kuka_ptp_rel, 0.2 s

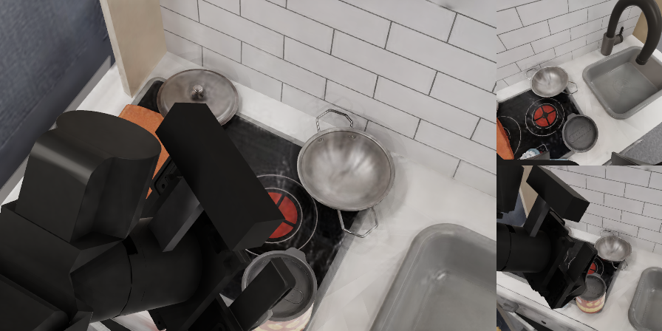R joints -1 64 26 -3 22 19, 284 -56 129, 68 -39 -61, -50 -86 -1, 73. Camera 95 -175 676, 45 25 -86, 48 -88 0

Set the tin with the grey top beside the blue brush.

PTP_REL {A1 -0.16, A2 -0.06, A3 -0.03, A4 0.21, A5 -0.30, A6 -0.18}
GRIP(73.3)
